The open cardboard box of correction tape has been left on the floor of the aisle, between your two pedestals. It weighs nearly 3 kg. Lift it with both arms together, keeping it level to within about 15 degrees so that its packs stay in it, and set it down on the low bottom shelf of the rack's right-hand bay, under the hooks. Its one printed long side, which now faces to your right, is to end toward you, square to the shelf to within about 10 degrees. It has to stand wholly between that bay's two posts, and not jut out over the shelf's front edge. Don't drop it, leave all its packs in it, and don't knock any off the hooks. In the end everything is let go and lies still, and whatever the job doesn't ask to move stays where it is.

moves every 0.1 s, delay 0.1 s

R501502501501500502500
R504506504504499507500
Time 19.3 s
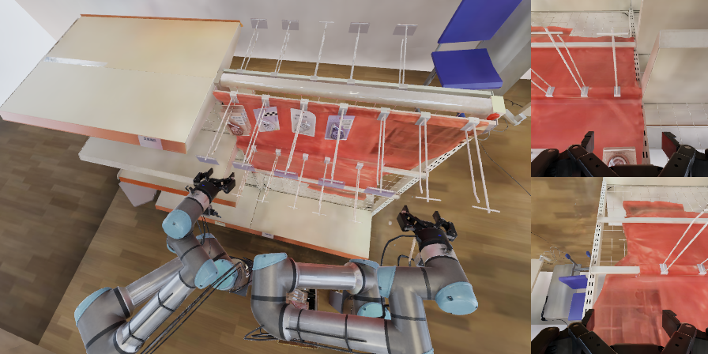C565 R604697305522553582403500526087 L433696351524554581404500528087

R508513509508497516500
R514520514513496526500
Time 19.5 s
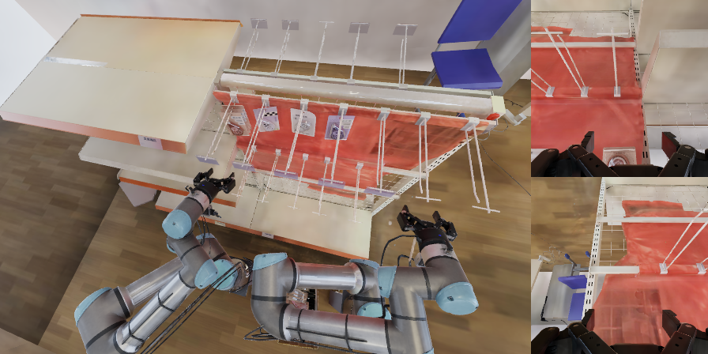C565 R604698305520553583403498525087 L433696351524554581404500528087

R521525518520496536500
R530529520526498546500
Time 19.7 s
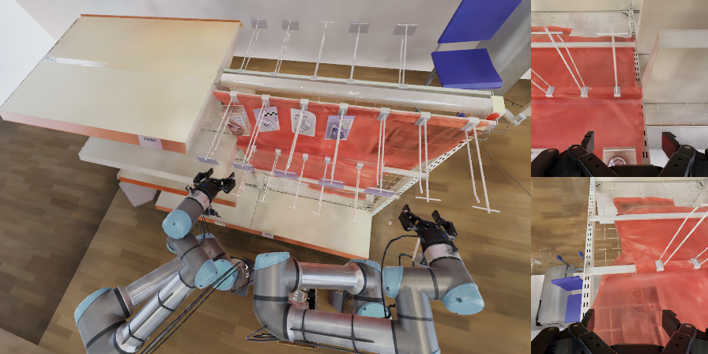C565 R606700307514550585404487523087 L433696351524554581404500528087

R541532520532503555500
R554535518536509563500
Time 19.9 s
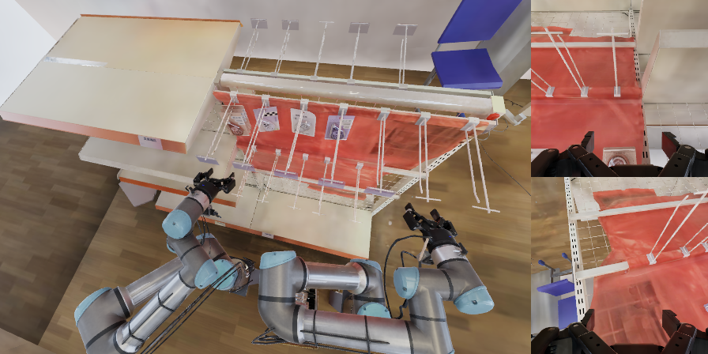C565 R610704310502540592409462518087 L433696351524554581404500528087

R570543512539517569500
R584555505538525573500
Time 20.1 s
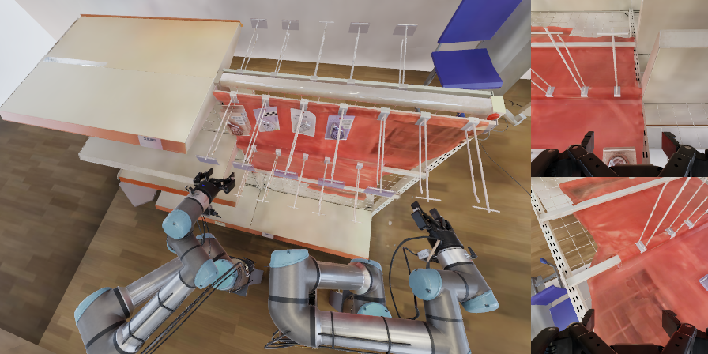C565 R616708312496525597423437513087 L433696351524554581404500528087

R595575495535534577500
R598600485528541580500
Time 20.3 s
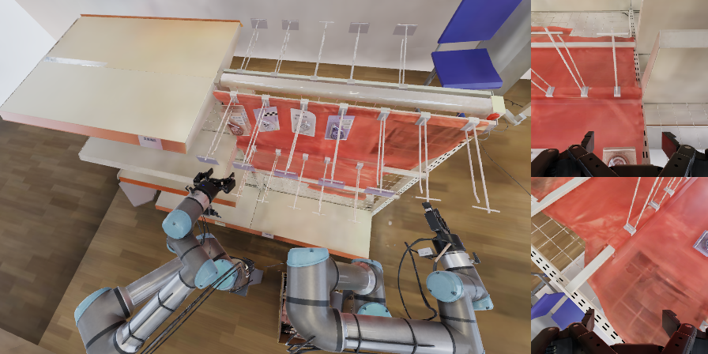C565 R624713313499512599441420509087 L433696351524554581404500528087

R575585485518533562500
R565607478511535563500
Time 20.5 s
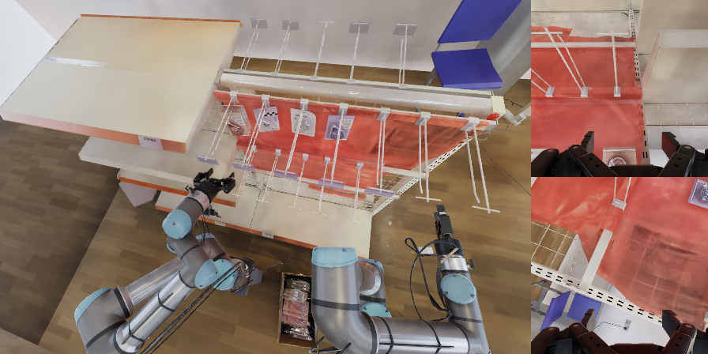C565 R639725311517498599479402502087 L433696351524554581404500528087

R548628472504535565500
R533606476501527551500
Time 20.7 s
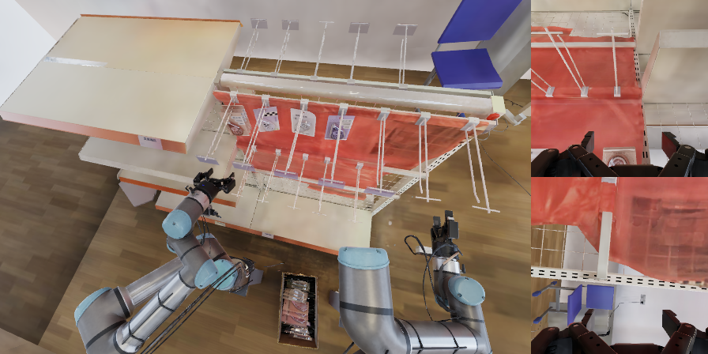C565 R646737309530500595503400499087 L433696351524554581404500528087

R516624472496528557500
R494635469491527560500
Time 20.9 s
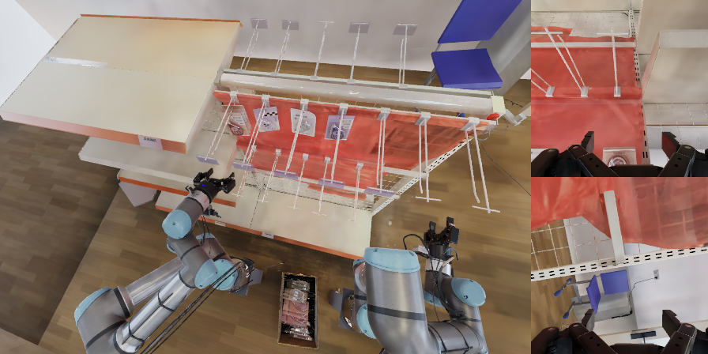C565 R651752305541508591527404496087 L433696351524554581404500528087

R488608475492520548500
R468615473488519551500
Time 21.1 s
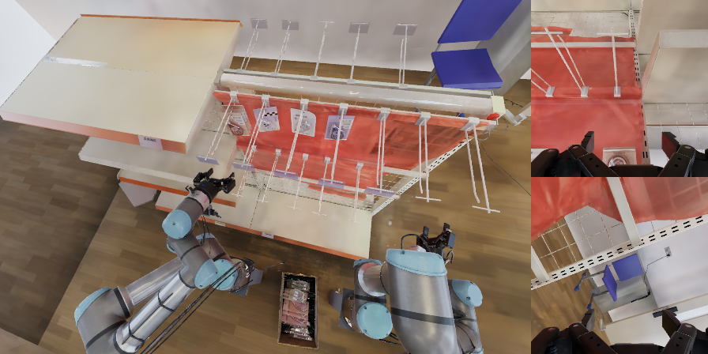C565 R651767302547521586549413495087 L433696351524554581404500528087

R450611473486515552500
R434608473485512553500
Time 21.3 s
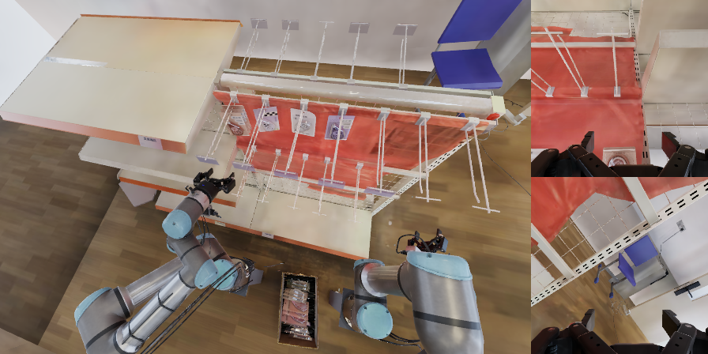C565 R647780299548534581564424494087 L433696351524554581404500528087

R426596475485509551500
R427576479487506544500
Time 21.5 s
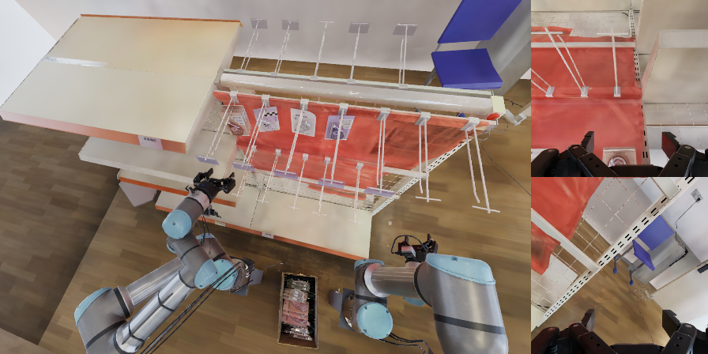C565 R641791296544545577576436494087 L433696351524554581404500528087

R441553485490503533500
R459532490493502521500
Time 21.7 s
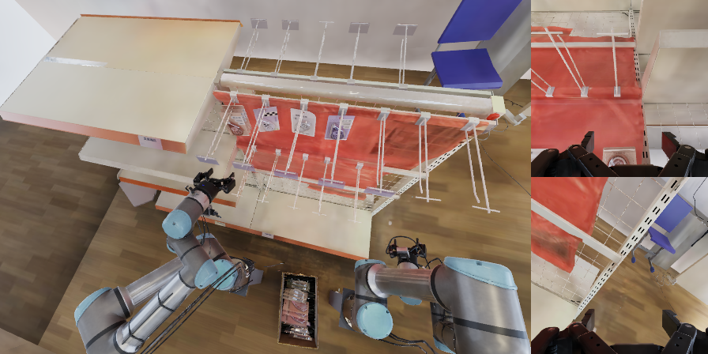C565 R633801294536558573587451495087 L433696351524554581404500528087

R475518495496501512500
R487509497498500506500
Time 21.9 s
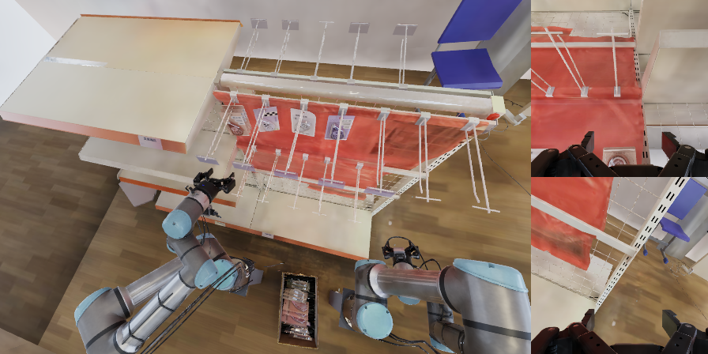C565 R627805292531563571592461495087 L433696351524554581404500528087

R493504499499500503500
R497502500
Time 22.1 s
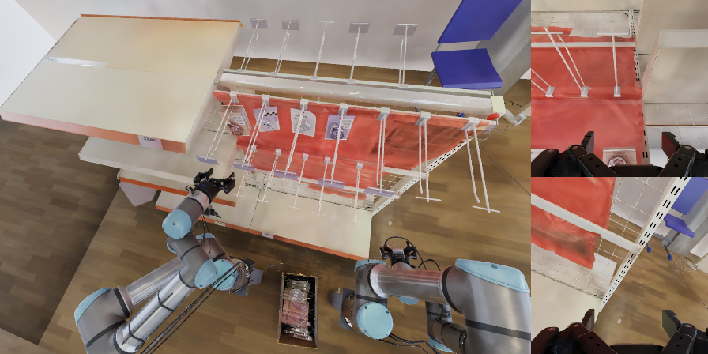C565 R625807292529565570593463496087 L433696351524554581404500528087

hold
hold
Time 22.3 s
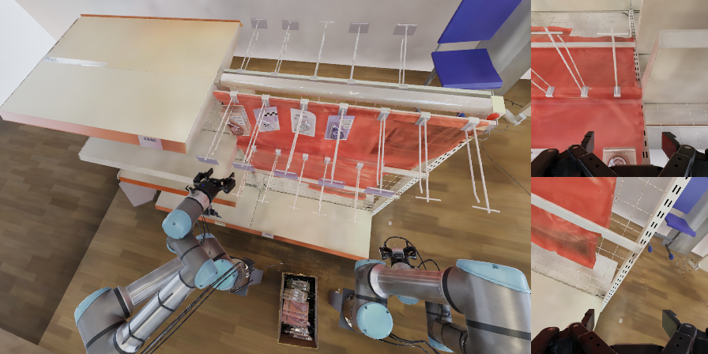C565 R624807292528565570593464496087 L433696351524554581404500528087

hold
hold
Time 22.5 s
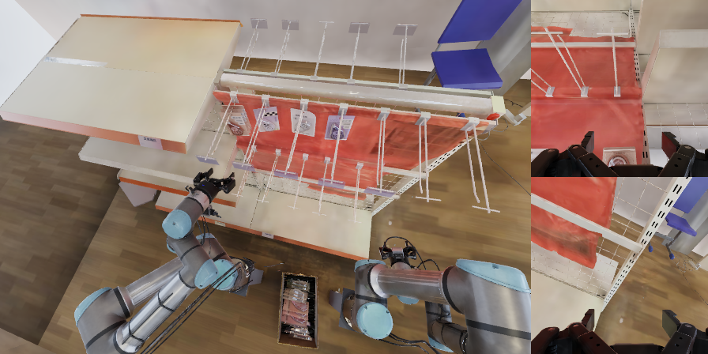C565 R624807292528566570593465496087 L433696351524554581404500528087

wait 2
R499502501500499500500
R494508503499496501500
R486518508498492501500
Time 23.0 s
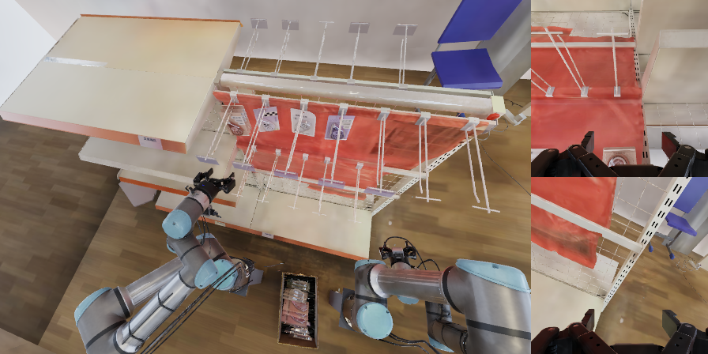C565 R624807292528566570594465496087 L433696351524554581404500528087

R477531513496486502500
R465546517494481503500
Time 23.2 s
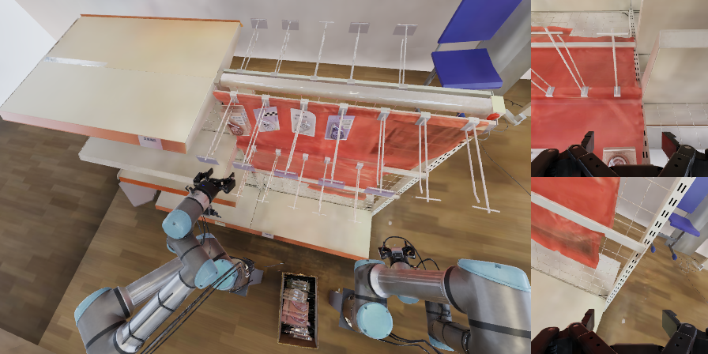C565 R622810293524567571594466500087 L433696351524554581404500528087

R452561521492475504500
R437575522491470505500
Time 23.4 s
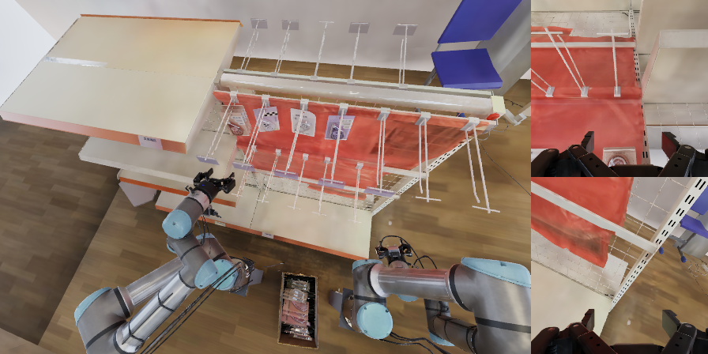C565 R619814295519568571594467506087 L433696351524554581404500528087

R421588521489465505500
R405600516488461505500
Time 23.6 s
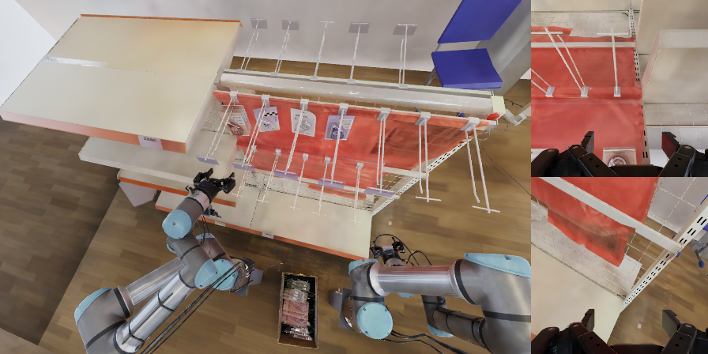C565 R610825298507572569593470522087 L433696351524554581404500528087

R422580510491469504500
R410587502490466504500
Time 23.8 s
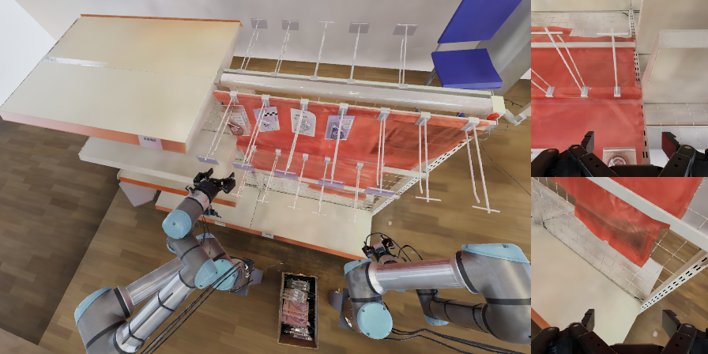C565 R599837301494575566588473538087 L433696351524554581404500528087

R398593492490464504500
R417574491492471503500
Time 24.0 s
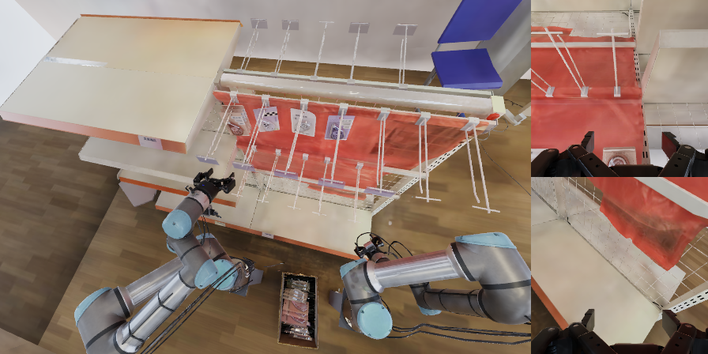C565 R589846301484577562583477550087 L433696351524554581404500528087

R401583479491467503500
R389589465491464503500
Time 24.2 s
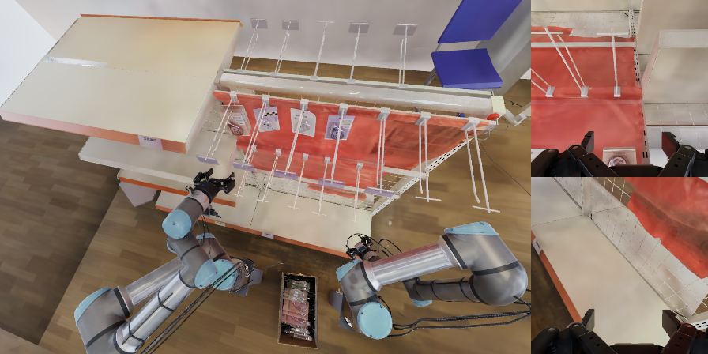C565 R581854300477579557578479560087 L433696351524554581404500528087

R410571468493471502500
R398577453492467502500
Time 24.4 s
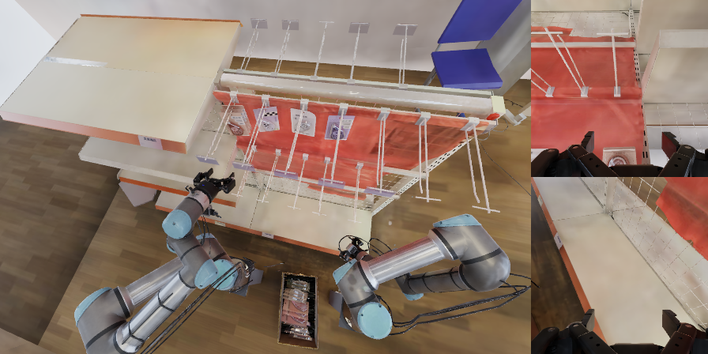C565 R565867297466581549566484573087 L433696351524554581404500528087

R393578438491466502500
R415561447493472501500
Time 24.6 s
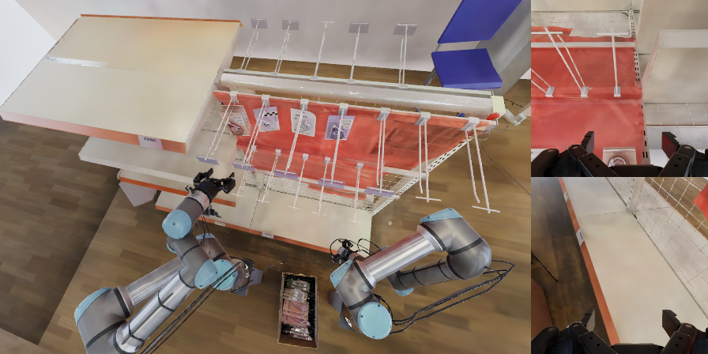C565 R553875292460582541557487581087 L433696351524554581404500528087

R410563434493471501500
R412561424493470502500
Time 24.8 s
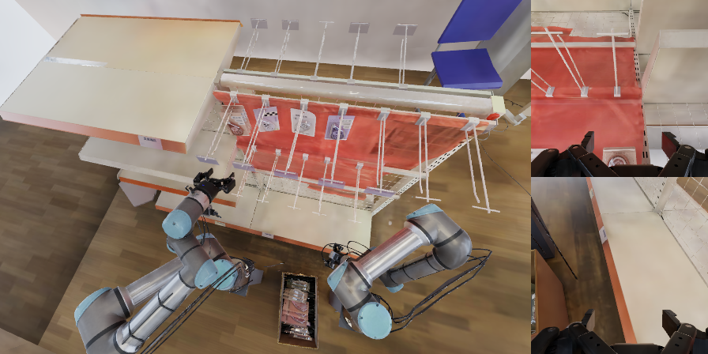C565 R542883284455583533546490588087 L433696351524554581404500528087

R432547438495477501500
R433545431494476501500
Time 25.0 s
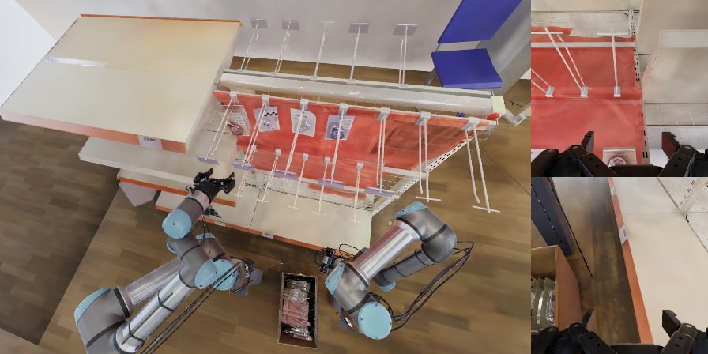C565 R534889278452583527538492592087 L433696351524554581404500528087

R440540431495478501500
R446535434495480501500
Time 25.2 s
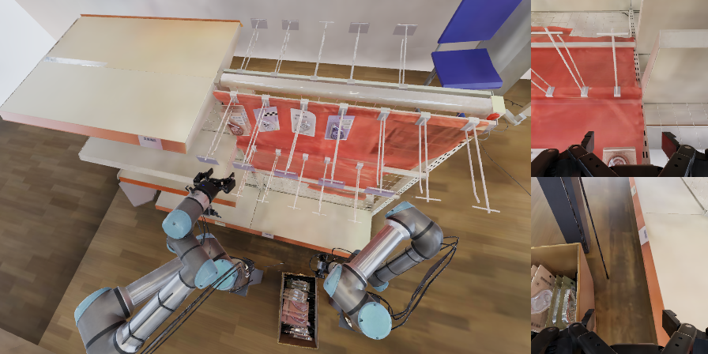C565 R524895268448583519526495596087 L433696351524554581404500528087

R458527445496484501500
R472518462498489501500
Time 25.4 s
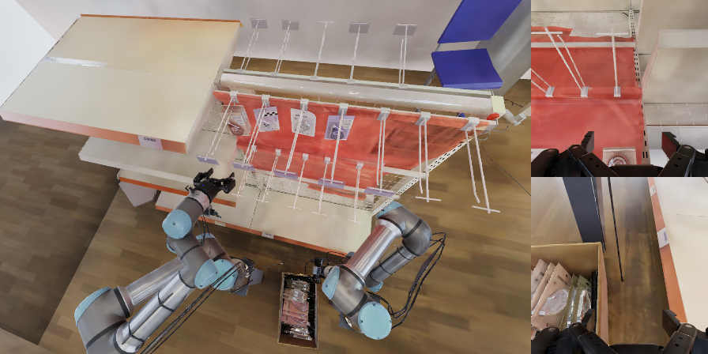C565 R517900261446583512518497598087 L433696351524554581404500528087

R484510477499493500500
R492505488500496500500
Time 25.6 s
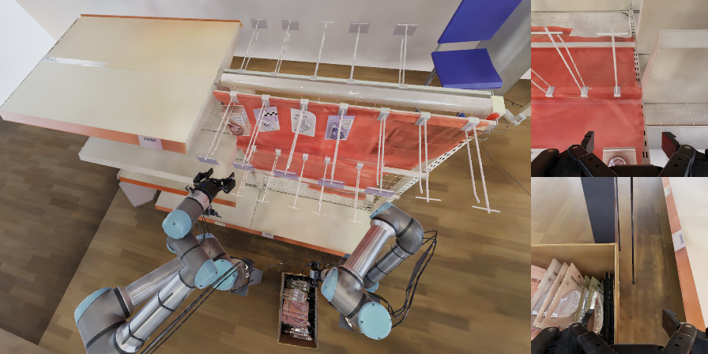C565 R514902256446583509514498599087 L433696351524554581404500528087

R497503494
R499501497
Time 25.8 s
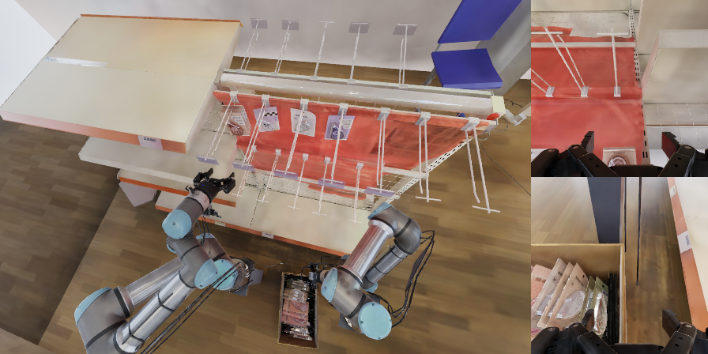C565 R513902255445583509513498599087 L433696351524554581404500528087

hold
hold
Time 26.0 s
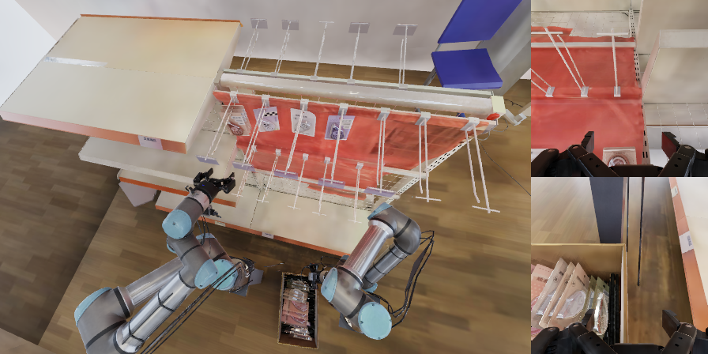C565 R513902255445583508512498599087 L433696351524554581404500528087

hold
hold
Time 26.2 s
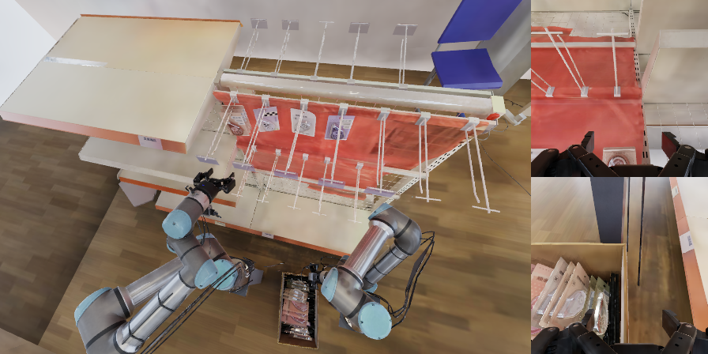C565 R513902255446583508512498599087 L433696351524554581404500528087

hold
hold
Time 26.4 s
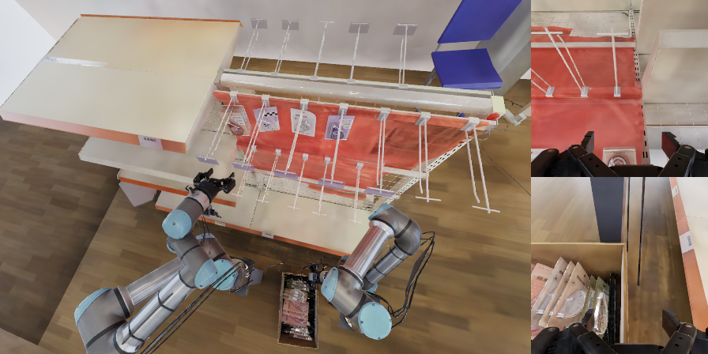C565 R513902255446583509512498599087 L433696351524554581404500528087

hold
L505502500499501500500
L519508498496504499500
L540517494491508499500
L566529486485512498500
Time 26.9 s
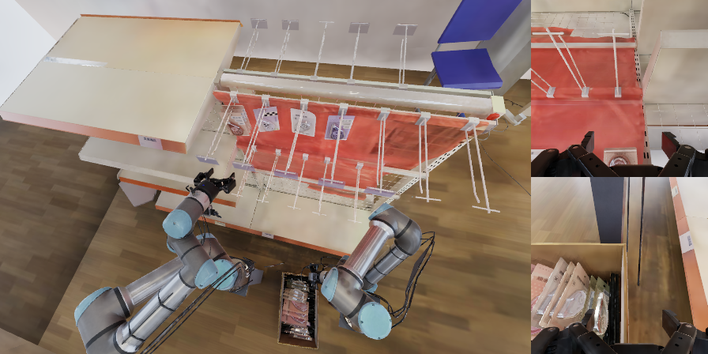C565 R513902255446583508512498599087 L435697351525555580404501529087

L590540475479516499500
L610552459473520500500
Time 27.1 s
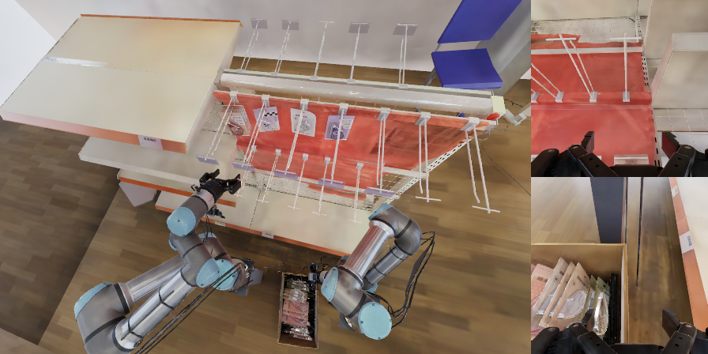C565 R513902255446583508512498599087 L444701349530560574406504535087

L590543463478516501500
L598550447474517503500
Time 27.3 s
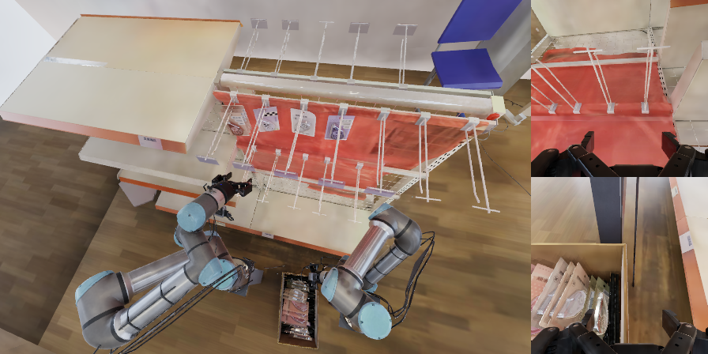C565 R513902255446583509512498599087 L457707344536568564410508542087

L601556427470518506500
L581546437475514506500
